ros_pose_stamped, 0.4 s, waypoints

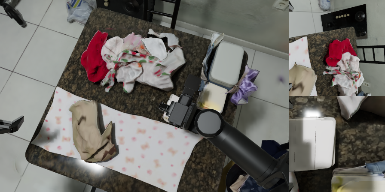R 442 -45 74, 17 -2 -98, -11 -99 0, 107. L 260 475 223, 77 -23 -60, -27 -96 2, 107. Camera 219 14 959, 27 9 -96, 32 -95 0
right_pose: {position: {x: 0.4423, y: -0.0454, z: 0.0741}, orientation: {x: 0.995, y: -0.056, z: 0.086, w: 0.006}}
right_gripper: {position: 0.1066}
left_pose: {position: {x: 0.2603, y: 0.4751, z: 0.2228}, orientation: {x: 0.887, y: -0.120, z: 0.441, w: 0.070}}
left_gripper: {position: 0.1066}

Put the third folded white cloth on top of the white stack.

right_pose: {position: {x: 0.5052, y: -0.1170, z: 0.0963}, orientation: {x: 0.995, y: -0.055, z: 0.088, w: 0.004}}
right_gripper: {position: 0.1010}
left_pose: {position: {x: 0.2601, y: 0.4748, z: 0.2220}, orientation: {x: 0.887, y: -0.120, z: 0.441, w: 0.073}}
